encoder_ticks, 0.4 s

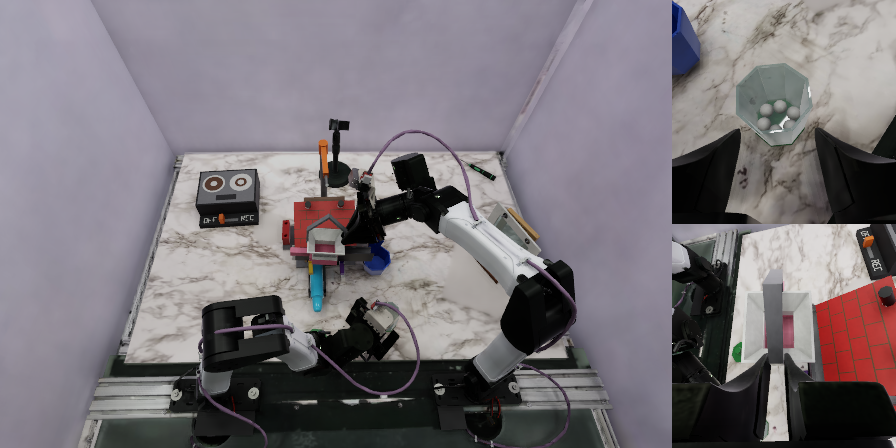R joints 28 94 82 -32 -59 -28, 285 3 249, -8 93 -35, 98 1 -21, 12. L joints -79 108 34 50 -28 -10, 157 -91 30, 61 -70 -36, -76 -65 -3, 73. Camera -158 45 954, 56 -2 -83, -2 -100 2
2363,3114,2978,1682,1373,1733,12,1152,3276,2431,2619,1734,1930,73

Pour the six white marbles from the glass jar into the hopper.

2363,3114,2978,1682,1373,1733,0,1153,3326,2464,2644,1704,1908,74
